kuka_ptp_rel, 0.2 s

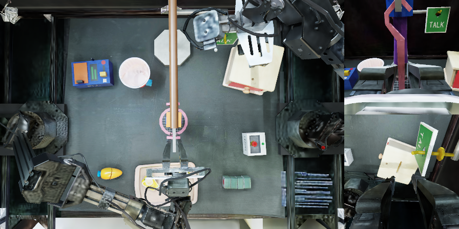R joints -34 6 -27 -1 111 -40, 203 -163 336, 2 -2 -100, 99 13 1, 23. L joints -26 43 -28 75 114 -109, -19 -7 229, 99 2 -13, 2 -100 -2, 9. Camera 19 -3 861, 4 0 -100, 0 -100 0

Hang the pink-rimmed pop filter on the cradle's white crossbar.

R: PTP_REL {A1 -1.25, A2 2.00, A3 -2.47, A4 0.52, A5 0.60, A6 0.69}
R: GRIP(28.2)
L: GRIP(0.0)
